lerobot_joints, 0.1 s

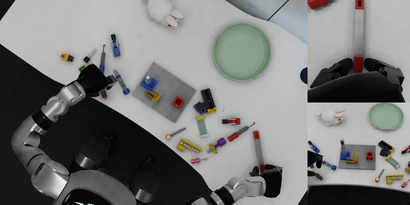R joints -32 -39 -7 56 -37 32 5, 316 -404 11, 27 21 -94, 63 -78 0, 21, tips -10 60 133, -10 89 131, -47 33 64. L joints -5 50 -9 -11 37 -3 -29, 278 189 80, -9 -15 -98, 86 -51 0, 25, tips 5 65 124, 7 97 131, 44 39 55. Camera 242 -26 1392, 6 4 -100, 50 -87 0
{"right_j1.pos": -32.1, "right_j2.pos": -39.0, "right_j3.pos": -6.7, "right_j4.pos": 55.6, "right_j5.pos": -37.0, "right_j6.pos": 32.1, "right_j7.pos": 5.2, "right_grip.pos": 22, "right_thumb_x.pos": -9.8, "right_thumb_y.pos": 60.4, "right_thumb_z.pos": 133.2, "right_index_x.pos": -10.2, "right_index_y.pos": 89.3, "right_index_z.pos": 131.0, "right_middle_x.pos": -46.7, "right_middle_y.pos": 32.7, "right_middle_z.pos": 64.2, "left_j1.pos": -5.2, "left_j2.pos": 50.4, "left_j3.pos": -9.2, "left_j4.pos": -11.3, "left_j5.pos": 36.9, "left_j6.pos": -2.7, "left_j7.pos": -29.4, "left_grip.pos": 26, "left_thumb_x.pos": 5.2, "left_thumb_y.pos": 65.4, "left_thumb_z.pos": 123.8, "left_index_x.pos": 7.4, "left_index_y.pos": 97.1, "left_index_z.pos": 130.7, "left_middle_x.pos": 44.0, "left_middle_y.pos": 38.6, "left_middle_z.pos": 54.9}

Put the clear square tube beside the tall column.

{"right_j1.pos": -30.5, "right_j2.pos": -39.7, "right_j3.pos": -6.6, "right_j4.pos": 51.5, "right_j5.pos": -37.2, "right_j6.pos": 34.2, "right_j7.pos": 7.4, "right_grip.pos": 29, "right_thumb_x.pos": -9.7, "right_thumb_y.pos": 61.2, "right_thumb_z.pos": 133.0, "right_index_x.pos": -10.1, "right_index_y.pos": 89.0, "right_index_z.pos": 130.9, "right_middle_x.pos": -46.7, "right_middle_y.pos": 32.7, "right_middle_z.pos": 64.2, "left_j1.pos": -5.2, "left_j2.pos": 50.4, "left_j3.pos": -9.2, "left_j4.pos": -11.3, "left_j5.pos": 36.9, "left_j6.pos": -2.7, "left_j7.pos": -29.4, "left_grip.pos": 32, "left_thumb_x.pos": 5.1, "left_thumb_y.pos": 65.6, "left_thumb_z.pos": 123.8, "left_index_x.pos": 7.2, "left_index_y.pos": 96.3, "left_index_z.pos": 130.4, "left_middle_x.pos": 44.0, "left_middle_y.pos": 38.6, "left_middle_z.pos": 54.9}
